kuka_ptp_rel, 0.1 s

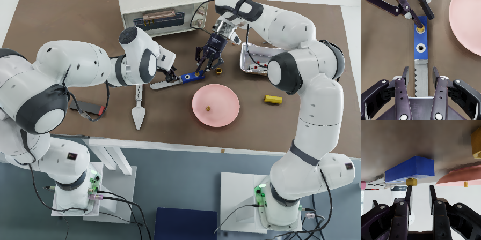R joints 11 41 9 -85 35 84 43, 452 -63 40, -74 42 -52, -51 -86 4, 26. L joints -11 -2 -35 -142 -44 162 68, 419 45 60, 16 -42 -89, -94 -34 -1, 43. Camera -223 -1 1111, 38 1 -92, 7 -100 2

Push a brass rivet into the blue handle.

R: PTP_REL {A1 0.01, A2 0.05, A3 -0.04, A4 0.06, A5 0.05, A6 0.00, A7 0.01}
R: GRIP(26.6)
L: GRIP(43.8)
